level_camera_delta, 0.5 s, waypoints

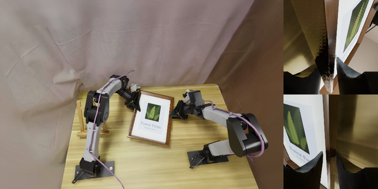R 165 876 365, -62 73 29, 71 68 -18, 23. L -45 868 405, 71 63 -32, 64 -76 -10, 24. Camera 917, -2 86 51, 100 3 0

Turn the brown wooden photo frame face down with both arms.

R496480511505501502477 L492490504504499506476
